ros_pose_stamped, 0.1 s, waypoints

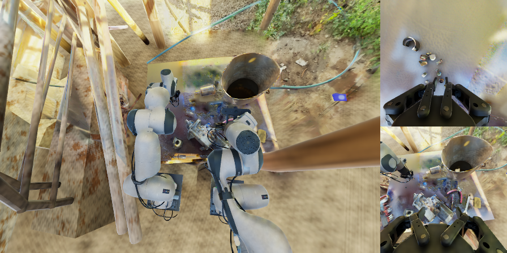R 347 -150 397, 49 0 -87, 2 -100 1, 89. L 691 242 17, -1 0 -100, 55 -84 0, 28. Camera 65 -9 1125, 33 7 -94, 10 -99 -4
right_pose: {position: {x: 0.3475, y: -0.1495, z: 0.3972}, orientation: {x: 0.967, y: 0.010, z: 0.254, w: 0.002}}
right_gripper: {position: 0.0892}
left_pose: {position: {x: 0.6906, y: 0.2422, z: 0.0175}, orientation: {x: 0.959, y: 0.284, z: -0.007, w: 0.000}}
left_gripper: {position: 0.0277}

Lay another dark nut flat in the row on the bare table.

left_pose: {position: {x: 0.6901, y: 0.2433, z: 0.0112}, orientation: {x: 0.958, y: 0.287, z: -0.002, w: 0.000}}
left_gripper: {position: 0.0287}
